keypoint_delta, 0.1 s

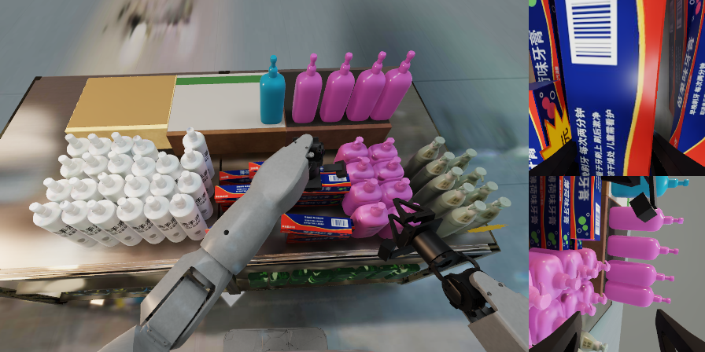R 326 591 262, -29 32 90, -9 -95 31, 58. L 143 703 403, 19 97 13, -1 14 -99, 49. Base. Head 0 58. Camera 934, 0 85 52, 100 -1 0

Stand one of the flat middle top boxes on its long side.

R475497512503499499499509498 L467485518511494511506505469 B500500500 E500500
